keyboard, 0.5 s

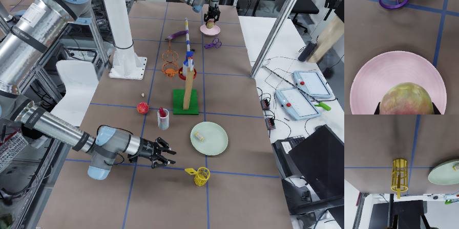R 16 761 297, 84 54 -7, 8 0 100, 40. L 381 917 1694, 0 100 0, -100 0 -9, 73. Camera 996, 1 82 57, 100 -2 0

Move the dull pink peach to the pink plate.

L> a1 f18 x35
